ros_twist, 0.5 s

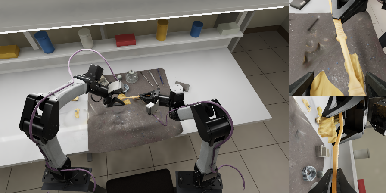R 363 -25 170, 23 97 -11, 25 5 97, 5. L 351 75 163, 3 -81 -58, -99 -10 9, 62. Camera -120 -38 924, 54 0 -84, 3 -100 2

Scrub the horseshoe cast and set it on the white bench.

right_twist: {linear: {x: -0.008, y: -0.049, z: 0.002}, angular: {x: -0.01, y: 0.03, z: -0.11}}
right_gripper: {position: 0.000}
left_twist: {linear: {x: -0.001, y: -0.002, z: -0.001}, angular: {x: 0.01, y: -0.01, z: -0.01}}
left_gripper: {position: 0.022}
